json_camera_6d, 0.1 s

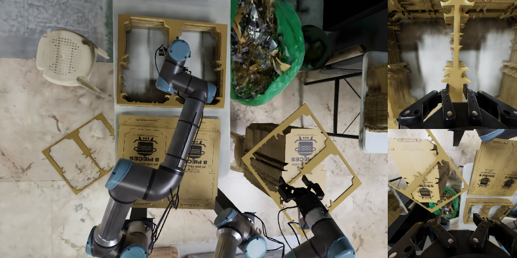R 364 181 988, -15 -54 83, -99 2 -16, 88. L -95 -347 1227, -15 -23 96, -99 -2 -16, 40. Camera 2089, 16 5 -99
{"right": {"position": [0.364, 0.181, 0.988], "rotation": [-0.076, 0.840, 0.537, -0.986, 0.016, -0.164], "gripper": 0.088}, "left": {"position": [-0.095, -0.347, 1.227], "rotation": [-0.057, 0.973, 0.223, -0.987, -0.022, -0.158], "gripper": 0.040}}

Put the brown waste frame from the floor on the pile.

{"right": {"position": [0.364, 0.181, 0.988], "rotation": [-0.076, 0.840, 0.537, -0.986, 0.016, -0.164], "gripper": 0.088}, "left": {"position": [-0.097, -0.348, 1.239], "rotation": [-0.056, 0.975, 0.215, -0.987, -0.022, -0.159], "gripper": 0.000}}
